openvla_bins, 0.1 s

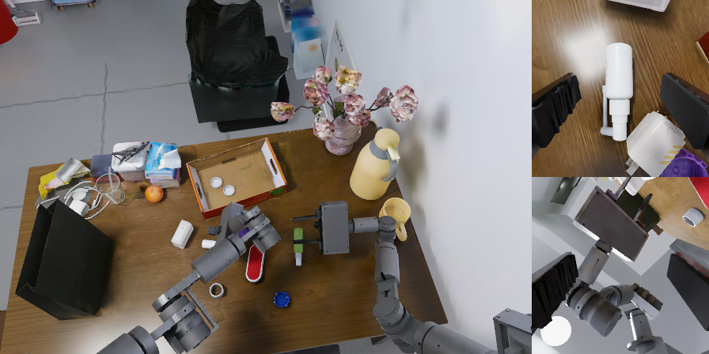R 99 174 1305, -100 8 -2, 7 98 18, 70. L -176 220 1396, -45 38 81, 14 -86 48, 62. Camera 1381, -2 -49 -87

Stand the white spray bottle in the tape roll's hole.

128 128 128 128 128 128 185 128 128 128 128 128 128 164
